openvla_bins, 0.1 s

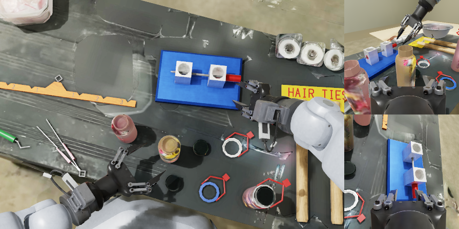R 166 -55 1074, -40 -27 88, 15 -96 -23, 43. L -44 107 1033, 74 -42 53, 58 80 -18, 82. Camera 1134, 0 -22 -98

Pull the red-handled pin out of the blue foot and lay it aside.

129 125 128 129 129 126 119 128 128 128 128 128 128 234
